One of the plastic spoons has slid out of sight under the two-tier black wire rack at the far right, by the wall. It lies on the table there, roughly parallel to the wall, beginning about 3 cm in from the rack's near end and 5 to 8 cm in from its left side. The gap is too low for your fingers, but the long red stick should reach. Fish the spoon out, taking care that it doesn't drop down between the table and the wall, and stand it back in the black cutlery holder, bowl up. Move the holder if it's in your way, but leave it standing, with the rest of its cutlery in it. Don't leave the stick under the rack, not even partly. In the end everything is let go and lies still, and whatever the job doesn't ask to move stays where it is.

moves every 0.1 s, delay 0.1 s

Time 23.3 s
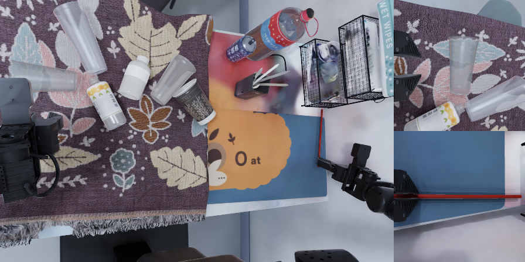C567 R726713243521594525598481489006e681578193 L477680268497595531599500511027e418610186

R488501541499500490494
R488501543500499490494
R489500543500499490494
R491500542500499490494
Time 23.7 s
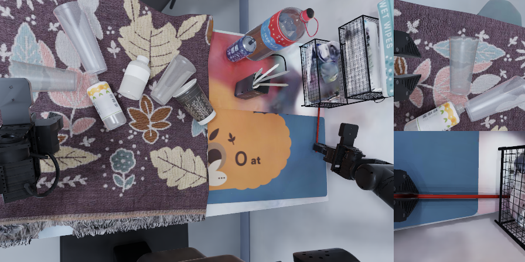C567 R724713259536590523593465489006e682585197 L477680268497595531599500511027e418610186

R490500543500499490494
R491501536500500494494
R492502531501501498494e503564489
R496501526e498569489
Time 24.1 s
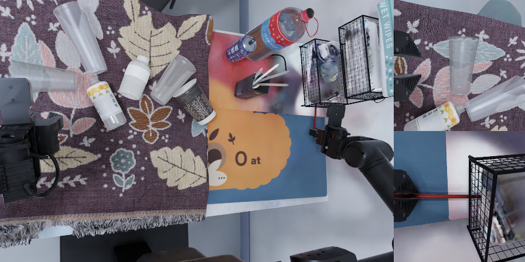C567 R722714273548585521588453492006e684602198 L477680268497595531599500511027e418610186

R489501530503501503494
R489499522503501503494
R488499515502501503494
R489500506500500504494
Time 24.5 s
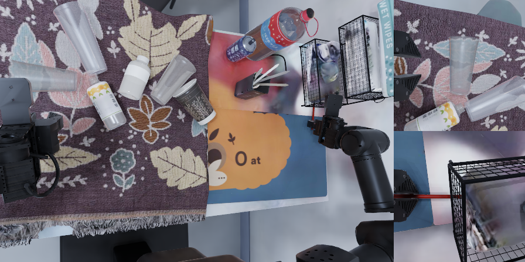C567 R719715281546586521589455490006e682621197 L477680268497595531599500511027e418610186

R487500502500499506494
R487500500500497507494
R488500499500496507494
R492500498499494505494
